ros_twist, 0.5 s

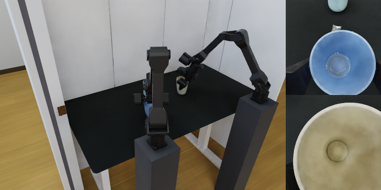R 410 -145 56, 33 15 -93, 41 -91 -1, 69. L 316 167 88, 57 -29 -77, -46 -89 -1, 72. Camera -555 718 799, 73 -42 -54, -50 -87 0

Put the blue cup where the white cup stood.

right_twist: {linear: {x: 0.000, y: 0.001, z: -0.004}, angular: {x: 0.01, y: -0.01, z: 0.00}}
right_gripper: {position: 0.086}
left_twist: {linear: {x: 0.000, y: 0.000, z: -0.004}, angular: {x: -0.01, y: -0.01, z: -0.01}}
left_gripper: {position: 0.086}
